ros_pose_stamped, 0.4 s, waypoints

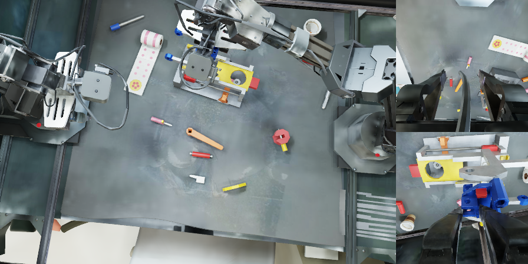R 147 9 235, 10 -5 -99, 25 97 -2, 20. L -33 280 253, -1 -24 -97, 100 1 -1, 49. Camera -196 22 919, 19 1 -98, 9 -100 1
right_pose: {position: {x: 0.1466, y: 0.0091, z: 0.2351}, orientation: {x: 0.125, y: 0.991, z: -0.018, w: 0.052}}
right_gripper: {position: 0.0203}
left_pose: {position: {x: -0.0329, y: 0.2800, z: 0.2534}, orientation: {x: 0.697, y: 0.707, z: -0.089, w: 0.080}}
left_gripper: {position: 0.0489}

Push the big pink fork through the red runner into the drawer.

right_pose: {position: {x: 0.1558, y: 0.0116, z: 0.2371}, orientation: {x: 0.138, y: 0.989, z: -0.025, w: 0.052}}
right_gripper: {position: 0.0000}
left_pose: {position: {x: -0.0329, y: 0.2800, z: 0.2533}, orientation: {x: 0.697, y: 0.707, z: -0.088, w: 0.080}}
left_gripper: {position: 0.0493}
